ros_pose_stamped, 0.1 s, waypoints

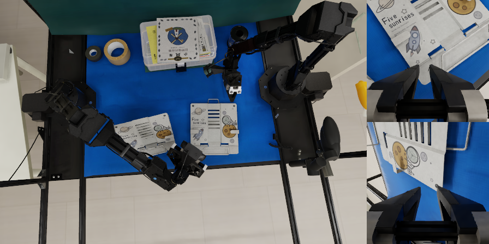R -40 -225 58, -68 2 -73, 73 -6 -68, 20. L -250 -48 74, 55 -45 -70, -64 -77 0, 12. Camera -318 -2 941, 21 -1 -98, -8 -100 0
right_pose: {position: {x: -0.0398, y: -0.2247, z: 0.0581}, orientation: {x: -0.680, y: -0.636, z: 0.260, w: 0.256}}
right_gripper: {position: 0.0203}
left_pose: {position: {x: -0.2498, y: -0.0479, z: 0.0743}, orientation: {x: 0.868, y: -0.311, z: 0.363, w: 0.131}}
left_gripper: {position: 0.0125}

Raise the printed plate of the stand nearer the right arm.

right_pose: {position: {x: -0.0310, y: -0.2139, z: 0.0503}, orientation: {x: -0.679, y: -0.627, z: 0.262, w: 0.278}}
right_gripper: {position: 0.0218}
left_pose: {position: {x: -0.2500, y: -0.0483, z: 0.0767}, orientation: {x: 0.871, y: -0.309, z: 0.359, w: 0.134}}
left_gripper: {position: 0.0116}
